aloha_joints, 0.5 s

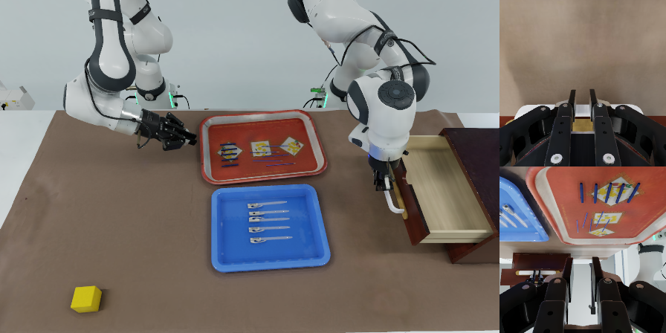R joints -2 -9 4 -141 63 110 52, 422 -185 158, -8 82 -56, -100 -10 1, 20. L joints 91 -41 -93 -112 -30 113 104, 575 358 130, 1 25 -97, -100 2 -1, 19. Camera 1049 -38 875, -59 3 -81, 2 100 2
[1.594, -0.718, -1.625, -1.950, -0.528, 1.973, 1.815, 0.22, -0.028, -0.156, 0.077, -2.459, 1.106, 1.923, 0.906, 0.23]

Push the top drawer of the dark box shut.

[1.700, -0.694, -1.620, -1.969, -0.501, 2.016, 1.916, 0.22, -0.028, -0.156, 0.077, -2.459, 1.106, 1.923, 0.906, 0.23]
